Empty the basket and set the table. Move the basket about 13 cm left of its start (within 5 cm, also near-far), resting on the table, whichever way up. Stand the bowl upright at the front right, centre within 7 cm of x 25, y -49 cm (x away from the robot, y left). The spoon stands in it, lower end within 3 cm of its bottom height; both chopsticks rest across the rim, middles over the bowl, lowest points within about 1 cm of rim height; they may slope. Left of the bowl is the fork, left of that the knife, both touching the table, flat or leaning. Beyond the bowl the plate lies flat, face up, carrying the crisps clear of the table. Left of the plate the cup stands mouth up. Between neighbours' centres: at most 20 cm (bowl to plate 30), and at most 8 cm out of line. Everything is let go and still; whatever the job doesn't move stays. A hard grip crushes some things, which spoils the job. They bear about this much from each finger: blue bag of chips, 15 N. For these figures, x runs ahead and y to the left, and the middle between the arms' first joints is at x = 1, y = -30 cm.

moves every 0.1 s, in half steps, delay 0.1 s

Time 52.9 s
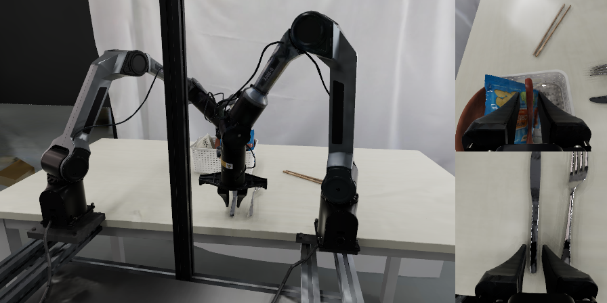C518 R504597441500593535600503491021 L512574514570571508482528406023

R503494498501498494500
hold
hold
L514516500
L530530501
L538540502
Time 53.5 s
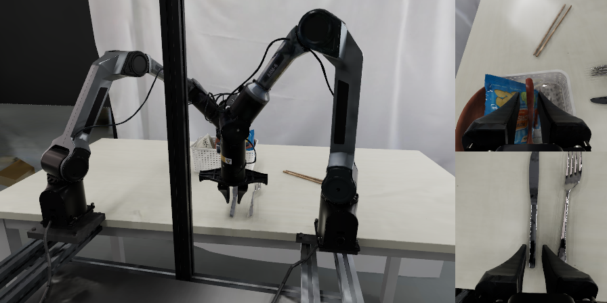C518 R504595440501594535600502491021 L513576514570571508482528406023

L543540501
L542534504
L541530505
L528518505
L516508501
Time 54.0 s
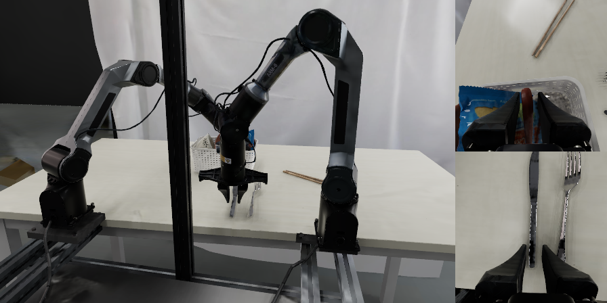C518 R504595440502593536600501491021 L520584514570572507481527406023

L507502500
L504502499
L504502499
L504502499
L504502499500500500477
L504502499500500500477
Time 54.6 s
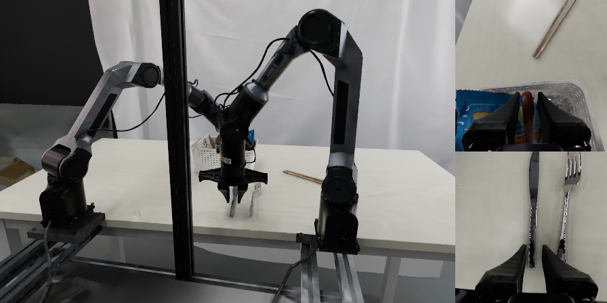C518 R504595441502593536600501492021 L521584514570571507481527406018

L504500499500500500488
L504498499500500500488
L504498499500500500488
L505482497
L507466493
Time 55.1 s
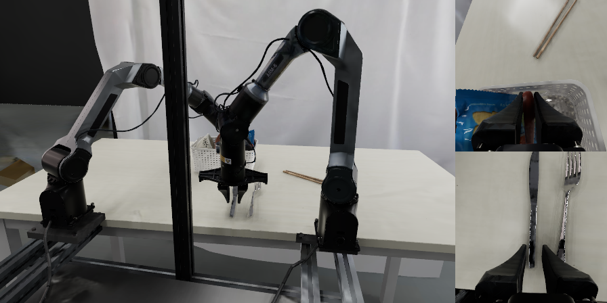C518 R504595441502593536600501492021 L521584515570571507482527405013

L517450486
L526434479
L533426474
L537422469
L526442474
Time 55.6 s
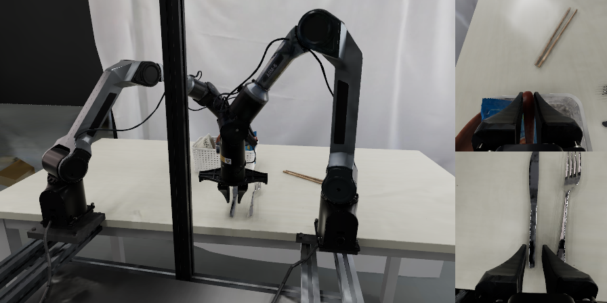C518 R504595441502593536600501492021 L524578514569572508483527405012

L511466487
L501486494
L499490498
L497490500
L497492500
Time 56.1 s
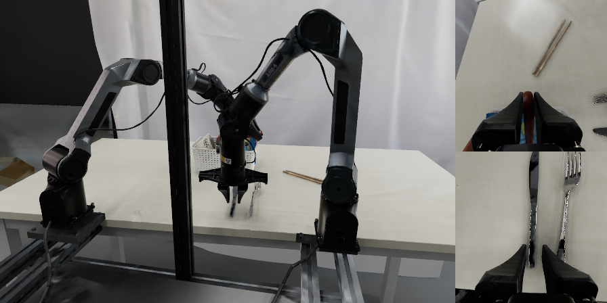C518 R504595441502593536600501492021 L527572510570571506481526405012

L497490500
L497490500
L497490500
L497490500
L497490500
L497492500
L499494498
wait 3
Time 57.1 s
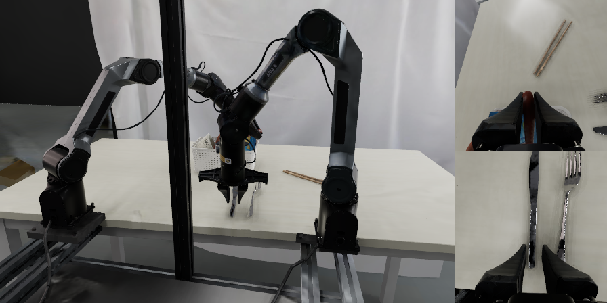C518 R504595441502593536600501492021 L527571511570572507481527406012

L490464493505498507490
L478428486509496513490
L457402481512492513490
L444390481514488512490
L422408480510484507490
L404434476506484505490
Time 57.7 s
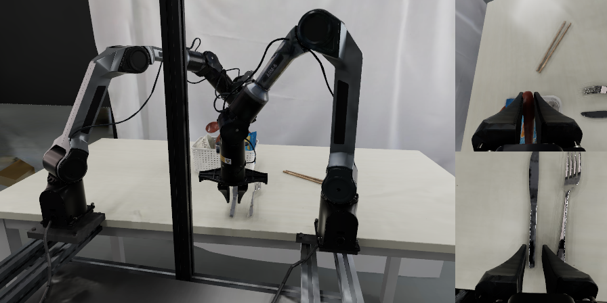C518 R504595441502593536600501492021 L522556508565575514483532407012

L390466473501482502490
L380484477499480498490
R493484535500502507500 L379502476498478494490
R485470568500506514500 L383510473499478491490
R477454602502510523500 L386518471497478490490
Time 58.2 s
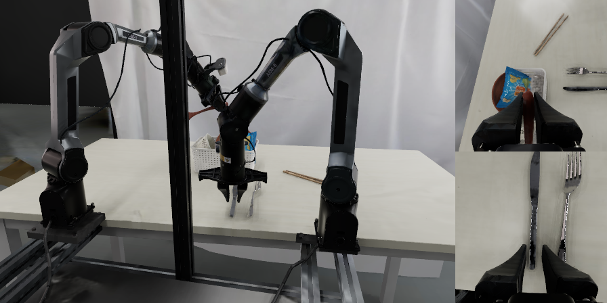C518 R504594443502593536600502491021 L496547500561576522495532405012

R471446617502512533500 L389524472497478490490
R468442624504510536500 L388530474497476490490
R467440625505510538500 L386534476497474490490
R468440627506512540507 L386536478497474490490
R469442628506512540507 L386536478499474491490
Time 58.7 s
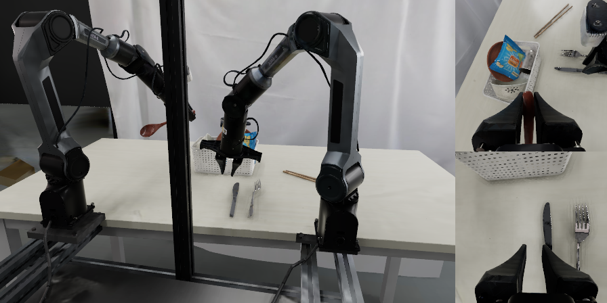C518 R500584467487592537596521482022 L472552493561574529512528405012

R468444631508512539506 L425524488501482494490
R470442633509512540500 L463512497500490497490
R470444633510514542500 L492502503
R472444636510514542500 L498502504
R470448637511514543500
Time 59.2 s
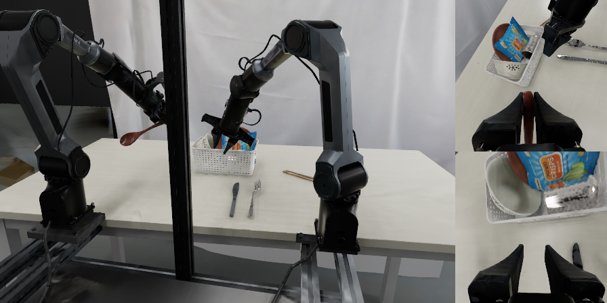C518 R494575492468585541586544475029 L460555490560572535522527406012

R470450640511514543500
R465466633511516543500
R460480627511516543500
R473488586509512530500
R491488549509508516500
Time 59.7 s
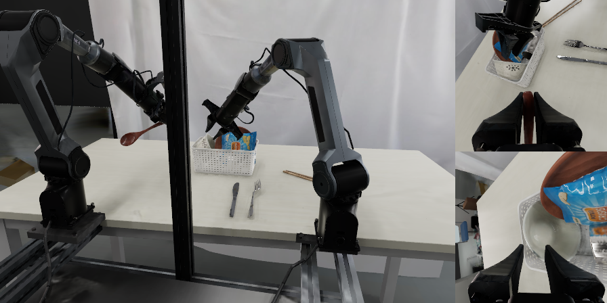C518 R485571517450572547568567470029 L460555490560572535522527406012

R503484525507506507500
R507480520508506504500
R508480519507506503500
R510482517507506503500
R510484517507506503500
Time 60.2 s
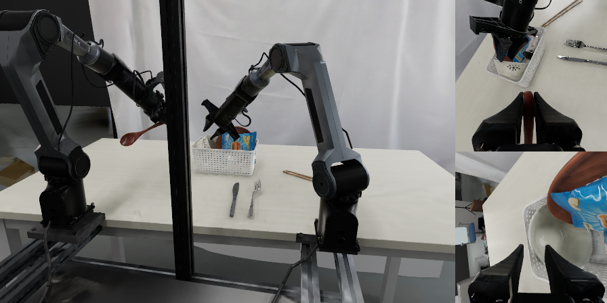C518 R483571519447570548565570470029 L460555490560572535523527406012

R509484516507506503500
R510486517507506503500
R509486516507506503500
R509484516507506503500
R510486515506506501500
R510486515506504501500
R509486516506504501500
R509486516507504503500
R509486513507504503500
R509488513506504501500
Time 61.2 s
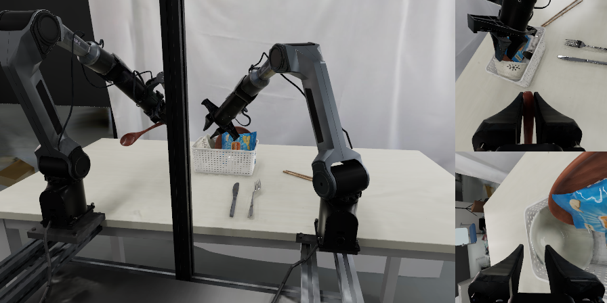C518 R483571520447570549565570470029 L460555490560572535523527406012

R510488515504506502500
R510488515504506502500
R510488515504506502500
R509488513504506502500
R501500529508508497500
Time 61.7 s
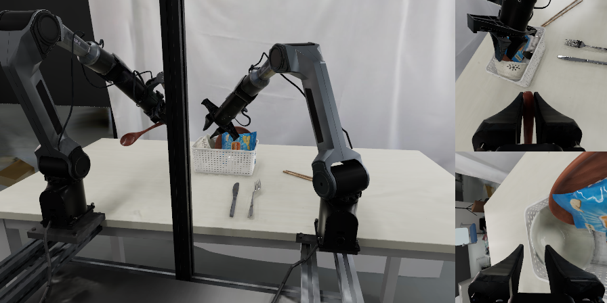C518 R483571520447570549564570469029 L460555490560572535523527406012

R493514545509510491500
R485520550510512490500
R477522546510510493500
R475518540508506497500
R476514539507504500500
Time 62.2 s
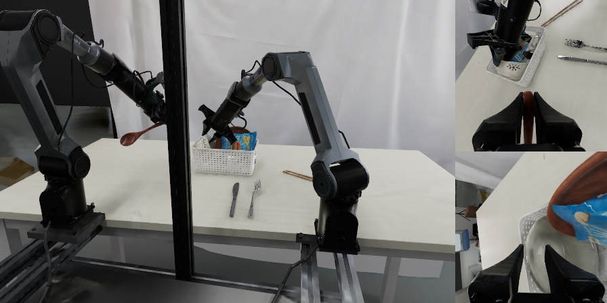C518 R482577525454572551567567467029 L460555490560572535523527406012

R487502529507504503500
R494492519507502503500
R497484512507502503500
R497480512508502504500
R498482511508502504471
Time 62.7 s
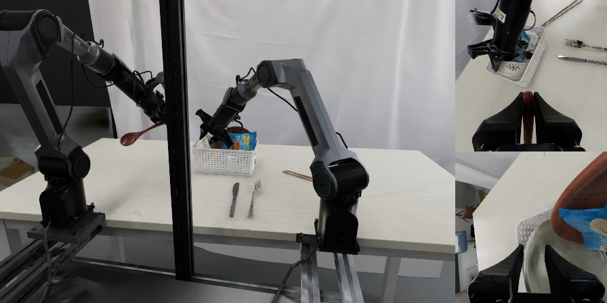C518 R479581529455573552568566467029 L460555490560572535523527406012

R498482511507502503471
R500482510507502503485
R503488508504502502493
R503488508504502502493
R503488508506502501493
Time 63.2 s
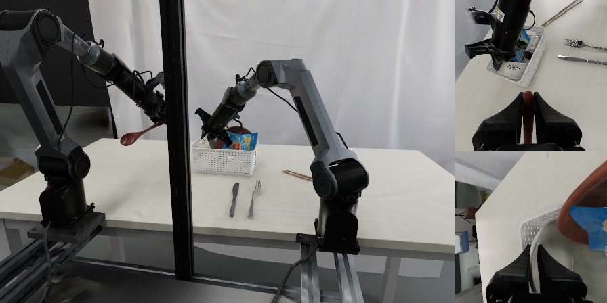C518 R479580529454572553567567468008 L460555490560572535523527406012

R505482504501500509493
R507476500500500517493
R509472496499498523493
R514466495497500527493
R514462495495500528493
R511456495495500528493
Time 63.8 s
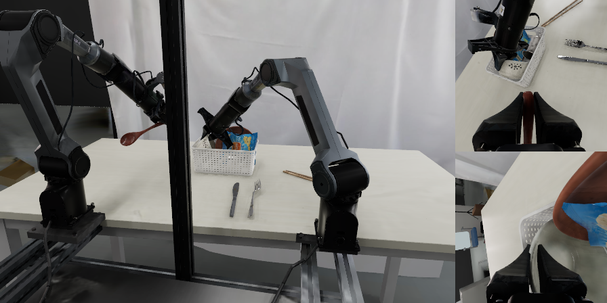C518 R479580527446568549561572467008 L460555490560572535523527406012

R512448496498498528493
R512442499501498529493
R511430502506498533493
R510422503510496535493
R510410503513496535493
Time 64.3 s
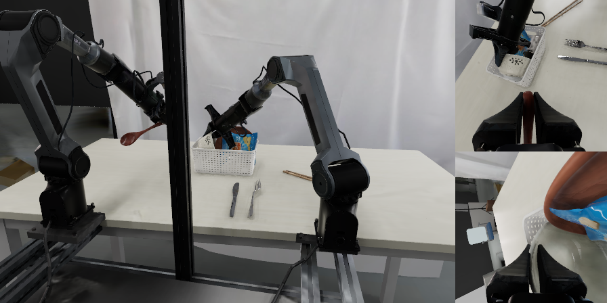C518 R480577526436561546550579465008 L460555490560572535523527406012

R508402504516498533493
R507380503519500526493
R506360501522504521493
R507382503518504514493
R508416504513504511493
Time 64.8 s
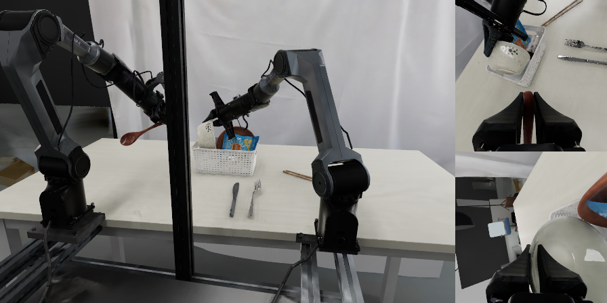C518 R480564525425547547538588471008 L460556490560572535523527406012

R509452506506504508493
R507464507503504508493
R507464507503504508493
R506464505505504507493
R506464505505504507493
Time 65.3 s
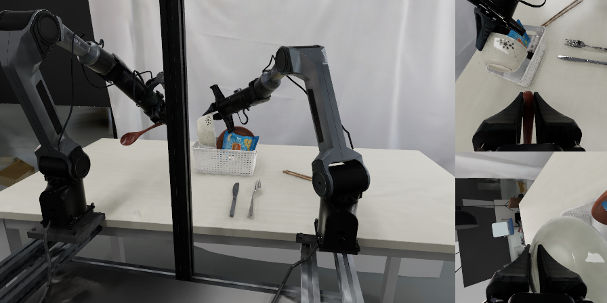C518 R480558526425544549536590474008 L460556490560572535523527406012

R506464505505504507493
R506464505505504507493
R506464505505504507493
R506464505505504507493
R506468505505502507493
R506476505
R504488502
